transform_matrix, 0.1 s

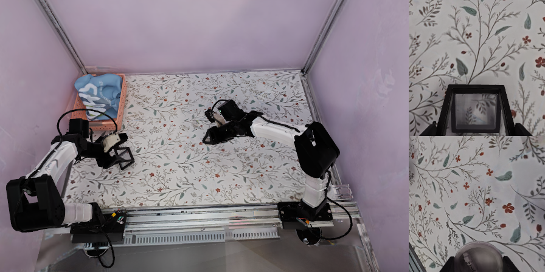R 302 -34 95, 8 65 -76, 44 -70 -56, 42. L 259 332 91, 25 -51 -82, -91 -42 -1, 69. Camera -180 9 995, 49 -3 -87, -5 -100 0
right matrix: 0.894 0.441 0.084 0.302 0.286 -0.704 0.650 -0.034 0.345 -0.557 -0.756 0.095; gripper: 0.042
left matrix: 0.342 -0.906 0.248 0.259 -0.746 -0.422 -0.515 0.332 0.571 -0.009 -0.821 0.091; gripper: 0.069

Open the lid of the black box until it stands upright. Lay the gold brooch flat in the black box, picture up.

right matrix: 0.911 0.402 0.094 0.312 0.151 -0.537 0.830 -0.023 0.384 -0.742 -0.550 0.131; gripper: 0.037
left matrix: 0.456 -0.879 0.140 0.265 -0.837 -0.477 -0.269 0.334 0.303 0.005 -0.953 0.089; gripper: 0.065
